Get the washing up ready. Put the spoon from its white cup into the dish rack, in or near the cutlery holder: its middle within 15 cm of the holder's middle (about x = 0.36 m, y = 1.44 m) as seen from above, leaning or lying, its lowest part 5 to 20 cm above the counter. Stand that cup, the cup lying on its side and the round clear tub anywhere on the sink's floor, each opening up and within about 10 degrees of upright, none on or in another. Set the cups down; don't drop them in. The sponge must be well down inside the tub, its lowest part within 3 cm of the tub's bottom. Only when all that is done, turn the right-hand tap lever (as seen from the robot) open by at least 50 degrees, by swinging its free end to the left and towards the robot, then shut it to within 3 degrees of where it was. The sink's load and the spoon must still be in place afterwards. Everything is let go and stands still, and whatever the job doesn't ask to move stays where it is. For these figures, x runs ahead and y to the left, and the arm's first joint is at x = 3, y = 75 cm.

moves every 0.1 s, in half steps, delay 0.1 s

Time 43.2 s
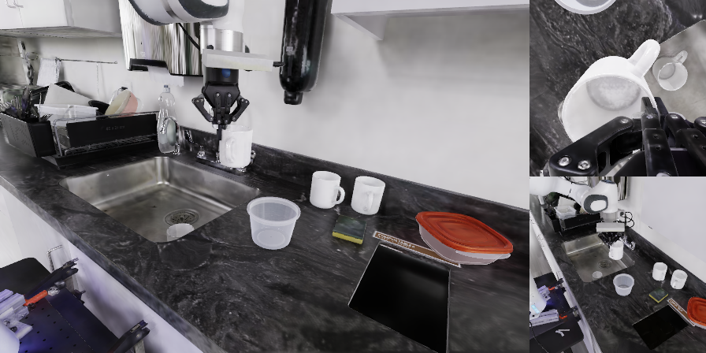C520 R475537408501600499408501460005e407438316

R433534558503528499495
R444546569503532497495
R457570584505540498495
R465590594504544500495
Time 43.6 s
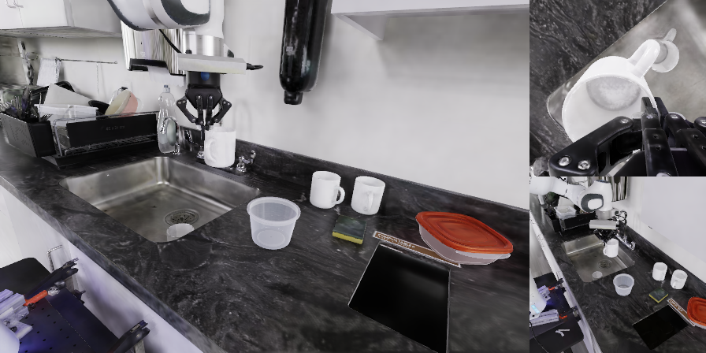C520 R466542416503600498403502476005e407438320

R477612597504552500495
R487628599504556502495
R494642593504560502495
R499652587504560502495
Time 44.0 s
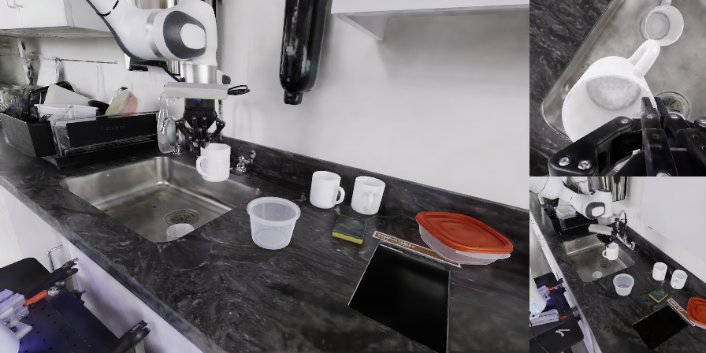C520 R462559428503600498400503503005e411441334

R501660572504560502495
R501662562504562502495
R501652546504558502495
R499642537504552502495
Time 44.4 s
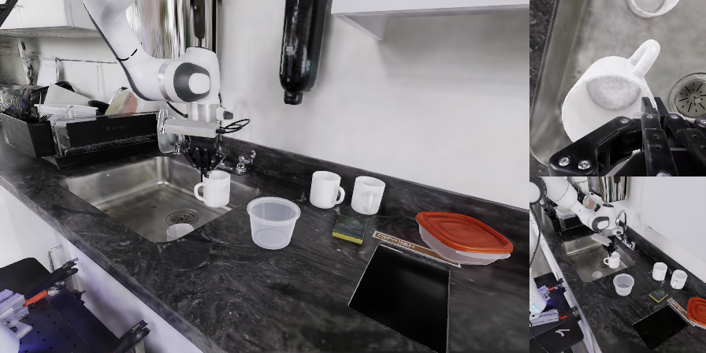C520 R463583436502600497406503533005e416449351

R501616527506540501495
R500594520506530501495
R501572513504518500495
R500560511504512502495
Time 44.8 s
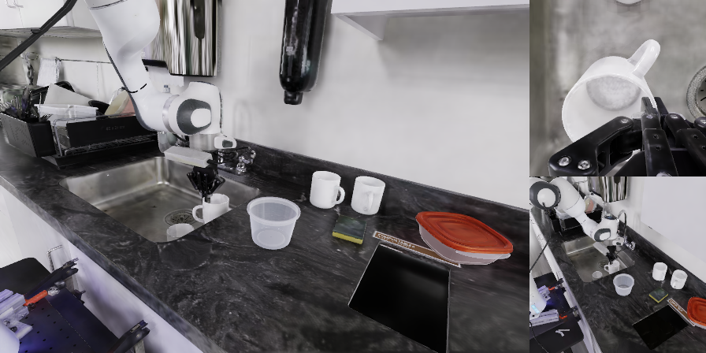C520 R463599438502600497413503549005e420456362

R500546509504508502495
R499540508504504502495
R498526505504504500495
R496516505
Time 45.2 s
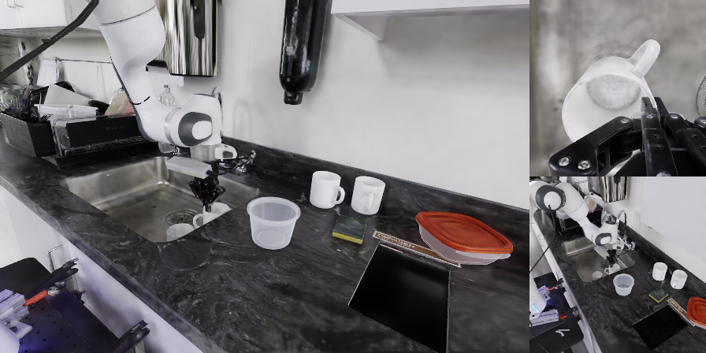C520 R463605439502600497414504551005e421460365

R496506505
R494502504
R495502502
R496502500
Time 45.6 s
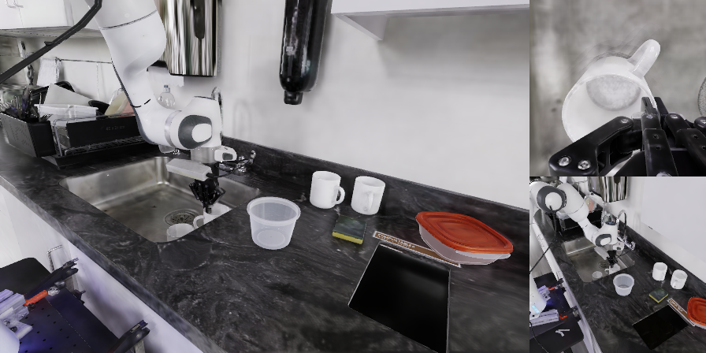C520 R463606440502600498414503551005e421461366

R495502498504500502525
R495502496501500503525
R494502493501498503523
R494502493499498502514
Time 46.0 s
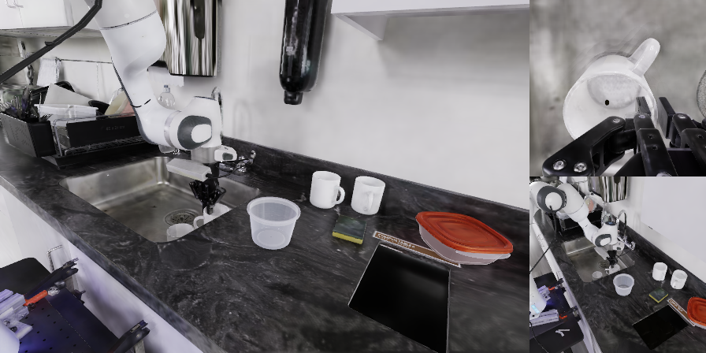C520 R463606440502600499415502553025e421461366

R494502493499498502505
R496502494
R500500496
hold
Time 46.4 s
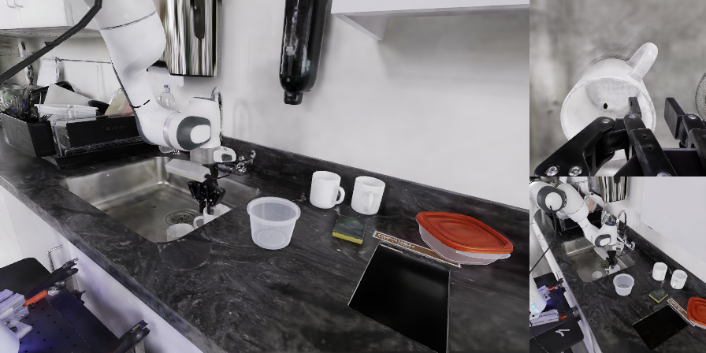C520 R462606440502600498415502552030e421461366

hold
hold
hold
hold
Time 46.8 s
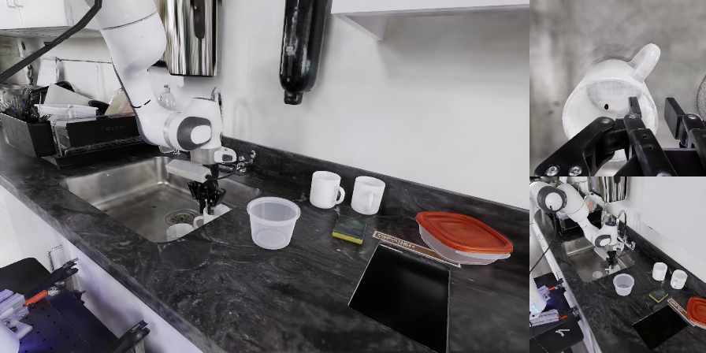C520 R463606439502600499415502552030e421460366

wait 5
R498480499
R498462499
R499436497
R499418493
R504402482
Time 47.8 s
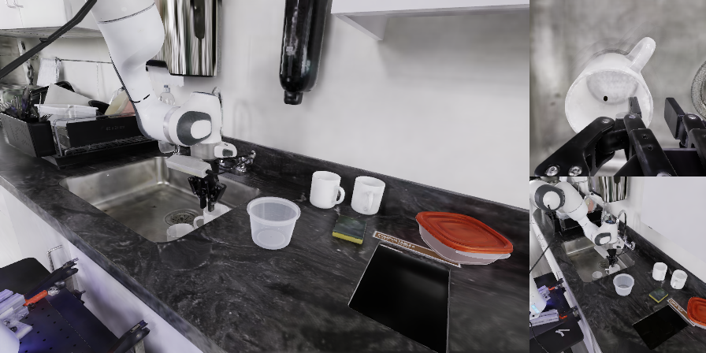C520 R463600441501600501415501552030e420457362

R510396472
R523394451
R534396436
R550394411495498498510
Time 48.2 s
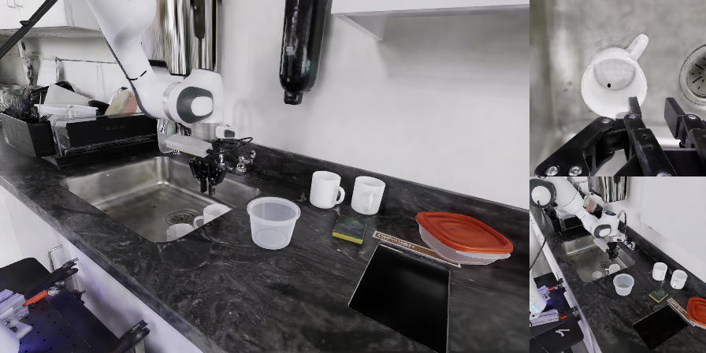C520 R465585438501600501415500552030e418450353

R562394394495496498510
R574396375493492495508
R579400364492488492500
R581410359491484490500
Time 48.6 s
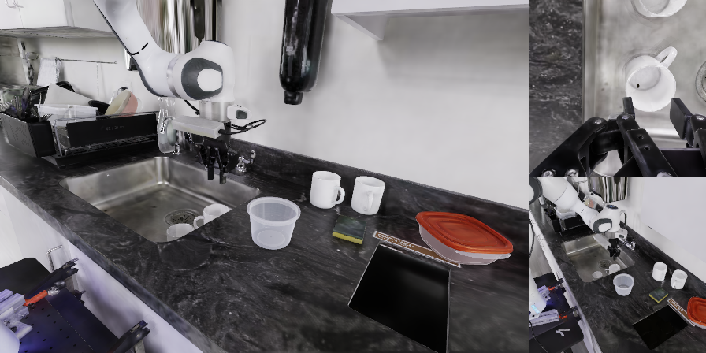C520 R476569423502600500413502550040e416444339

R581420354492480488500
R580434358492480488500
R577446364492480488500
R567464381491482490500
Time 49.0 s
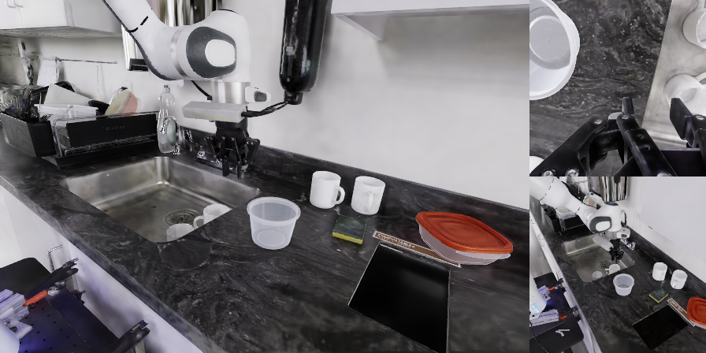C520 R489559403508600499409508542040e413439326

R560480398491484490500
R548498421491486492500
R541508437492488492500
R529508463494492493500
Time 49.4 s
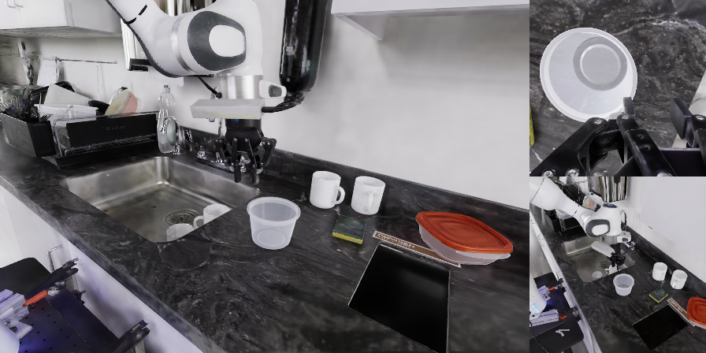C520 R496557389511599496407512535040e412438319

R523504482496496494500
R518498493498498495500
R518496499498498495500
R518496499498498495500
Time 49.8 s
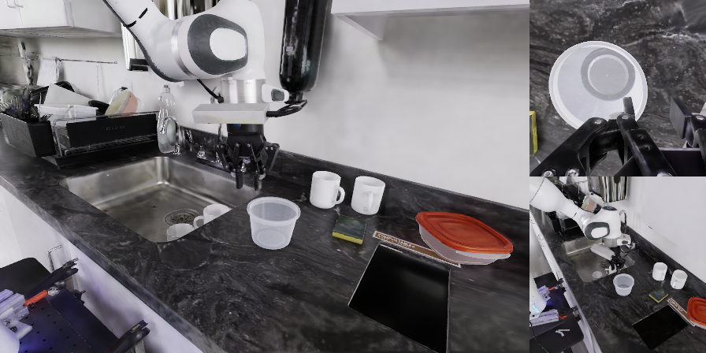C520 R497559387511599495407512533040e412438319

R518496499498498495500
R516496498
R511498500
R507498503
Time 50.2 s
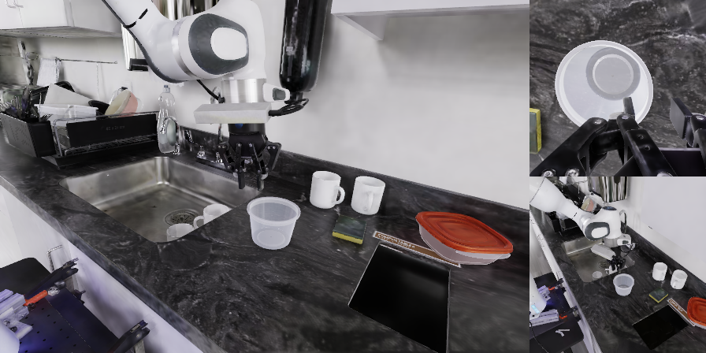C520 R499558386513599495406514532040e412438318

R504498506
R502498505
R501500503
hold
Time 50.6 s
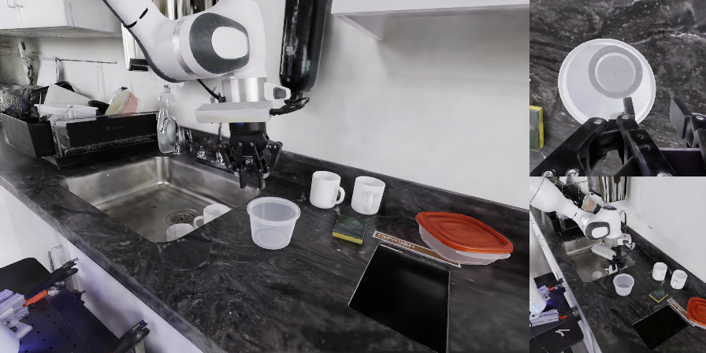C520 R499558386514599495406514532040e412438319

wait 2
R500516500
R500530500
R502550501
R502564501
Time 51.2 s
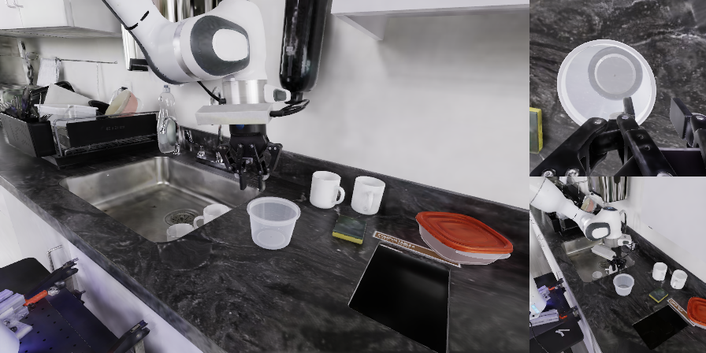C520 R499560386513599494406515532040e413439320

R499570502
R496570500
R495558502
R495546502
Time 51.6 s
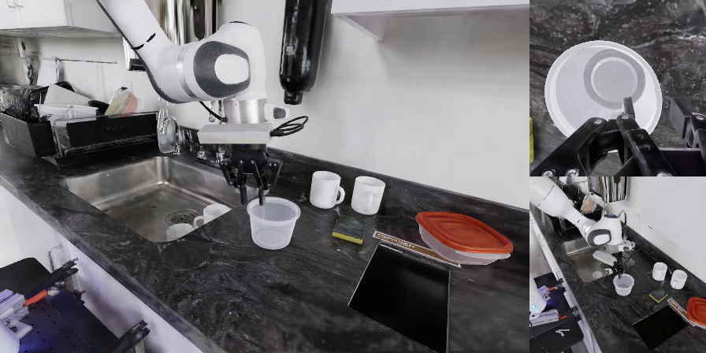C520 R500570386514599493406515531040e416440325

R495528502
R493516501505504502500
R493506501505504502500
R493504501506504501500
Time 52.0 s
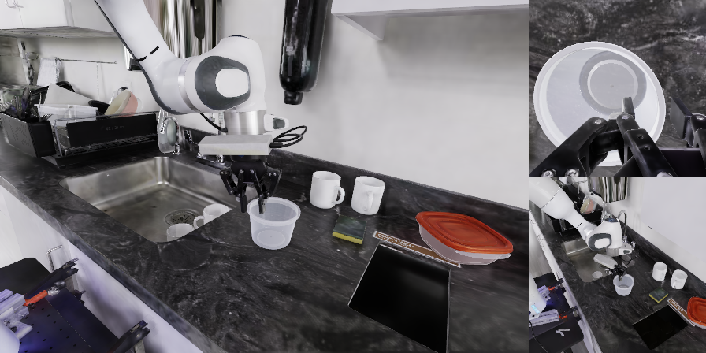C520 R500573386514599493406516531040e418441328

R491502500506502501500
R491504500
R489502500504502502460
R492500499504502502460
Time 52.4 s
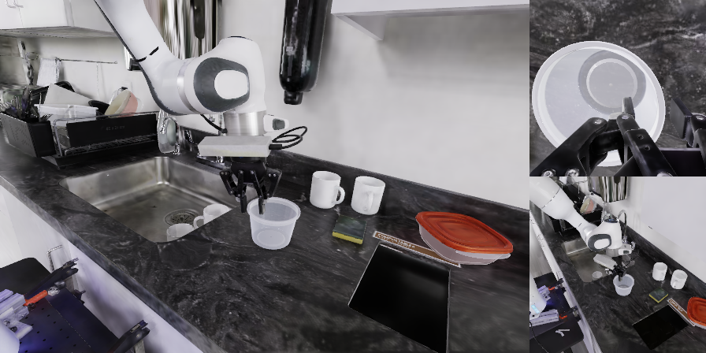C520 R500573386514599494407515533037e418441328

R494498499502500501463
R496496498502500501473
R498496499500498500482
R498494499500498500492
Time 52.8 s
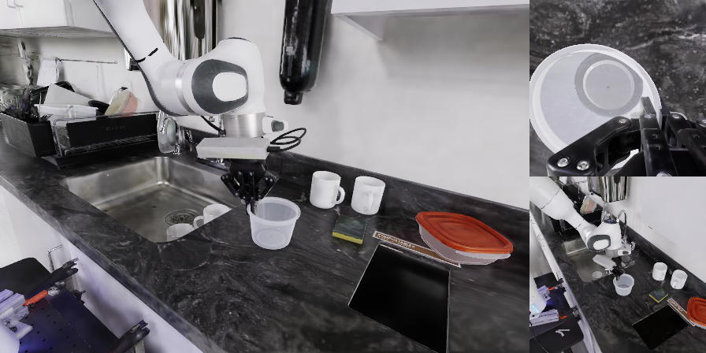C520 R499573387514599495407514533003e418441328

R499496497
hold
hold
hold
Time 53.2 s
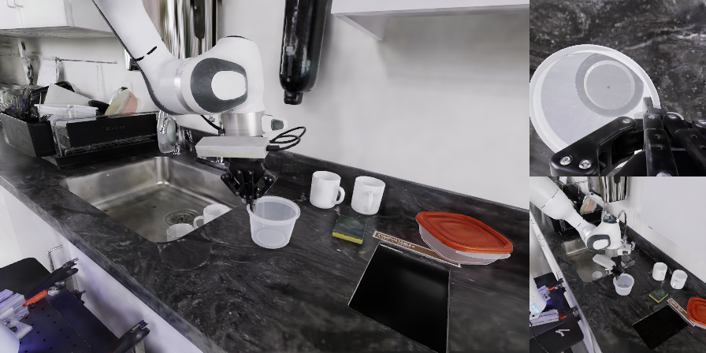C520 R499573386514599495407514533003e417440327

hold
hold
hold
R501486498
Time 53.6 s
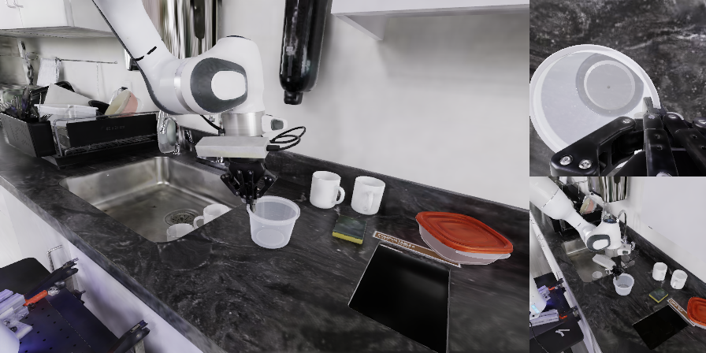C520 R499573386514599495407514533003e417440327

R501472498
R501450498
R501432498
R503430499
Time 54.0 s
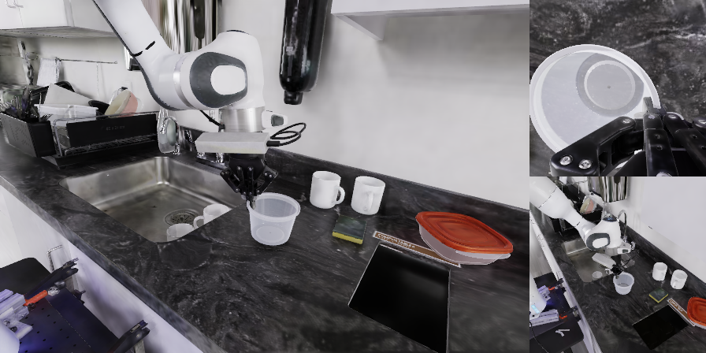C520 R499569386513599496407514533003e416440324

R503436499
R503458499
R503478499
R503492499
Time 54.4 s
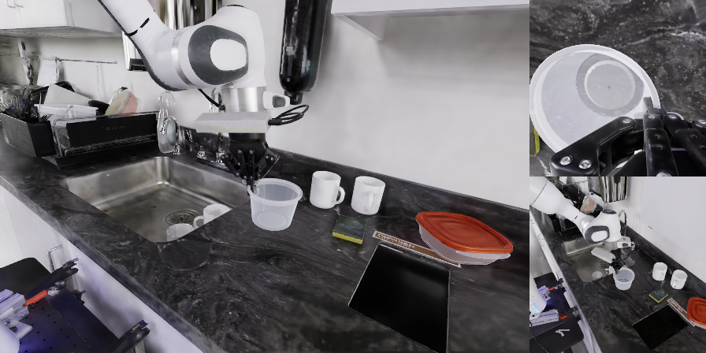C520 R499561386514599497407514533003e413438320

R504498500
R504498502
R505498502
R505500502
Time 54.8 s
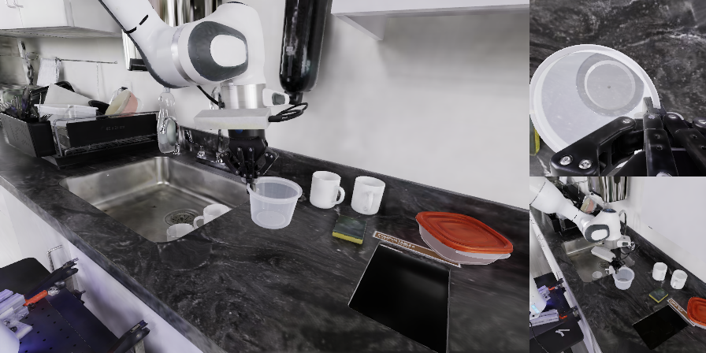C520 R498560386513599496406514532003e413438319

R506502501
R504504502
R502506501
R501504503
